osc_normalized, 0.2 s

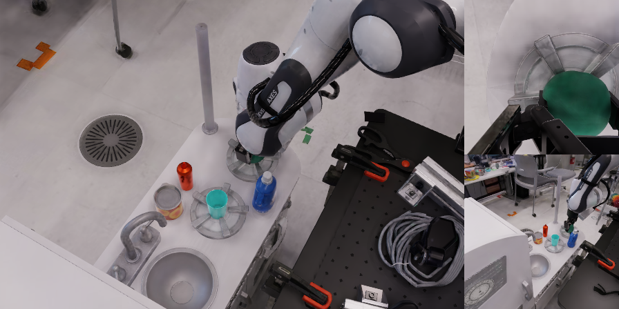R 570 -168 39, 0 0 -100, -5 100 0, 58. Camera 270 412 1059, 28 -45 -85, -85 -53 0

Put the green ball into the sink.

[0.002, 0.004, 0.001, -0.006, -0.005, 0.002, 0.59]
